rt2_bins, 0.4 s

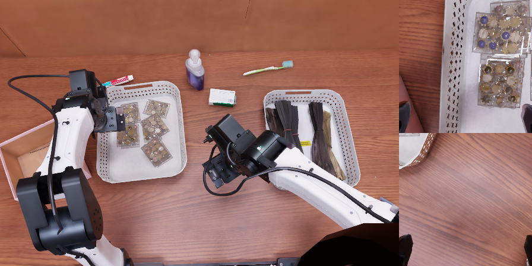R 264 -22 160, 28 17 -95, 54 -84 1, 90. L 406 325 120, 32 10 -94, 12 -99 -6, 90. Camera 6 58 896, 42 -1 -91, -3 -100 0

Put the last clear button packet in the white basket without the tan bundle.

0 128 128 128 128 128 128 0 89 145 141 124 134 127 2
